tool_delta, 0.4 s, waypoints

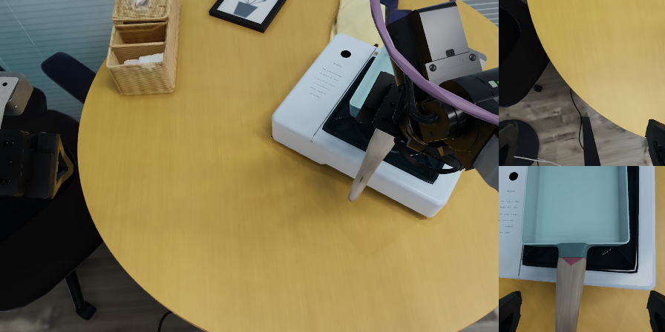R 203 469 331, 21 81 55, 86 11 -49, 89. L -287 417 244, 6 90 43, 99 -2 -10, 90. Camera 707, -4 87 49, 100 5 0

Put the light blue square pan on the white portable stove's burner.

R482509476504502499501 L500500500
